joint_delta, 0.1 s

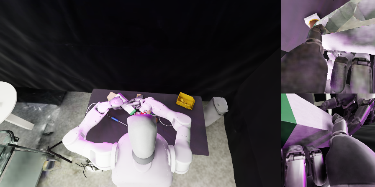R joints 74 -17 3 70 -20 0 -29, 470 148 151, -34 90 -29, -64 1 77, 83, tips -56 -49 199, -55 -150 200, -25 -78 97, -4 -80 91, 14 -84 82. L joints 48 -65 34 96 -135 -18 28, 465 183 169, 35 -33 -88, 57 -67 48, 65, tips -50 67 196, -52 148 195, -22 83 95, -3 85 90, 15 90 78. Camera -93 -1 1357, 50 3 -87, 4 -100 -1

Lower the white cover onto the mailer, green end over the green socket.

R500500500500500500500499t500500500i500501500r500500500l500500500 L500500500500500500500486t500500500
